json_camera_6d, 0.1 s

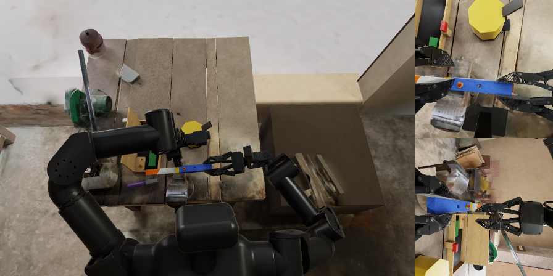R -4 124 1121, -98 15 15, -8 -91 40, 28. L -119 92 1094, 4 40 92, 16 90 -40, 24. Camera 1265, 0 -41 -91
{"right": {"position": [-0.004, 0.124, 1.121], "rotation": [-0.196, -0.382, -0.903, -0.079, -0.912, 0.403], "gripper": 0.028}, "left": {"position": [-0.119, 0.092, 1.094], "rotation": [0.986, -0.166, 0.028, 0.163, 0.901, -0.402], "gripper": 0.024}}

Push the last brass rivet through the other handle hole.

{"right": {"position": [-0.004, 0.124, 1.121], "rotation": [-0.195, -0.381, -0.904, -0.079, -0.913, 0.401], "gripper": 0.000}, "left": {"position": [-0.139, 0.076, 1.097], "rotation": [0.983, -0.179, 0.040, 0.180, 0.899, -0.399], "gripper": 0.024}}
